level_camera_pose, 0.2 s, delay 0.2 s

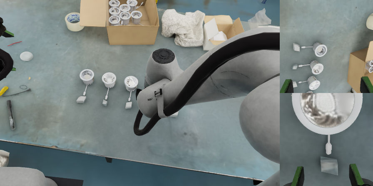R 104 806 401, 0 100 2, 99 0 -15, 62. L -330 461 377, 4 89 46, -10 -46 88, 85. Camera 848, 6 87 49, 100 -7 0
R526702350500600502599500485062 L418615344504589546490454588085

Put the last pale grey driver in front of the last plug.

R527686348500600500599500487085 L418615344504588546490454588085
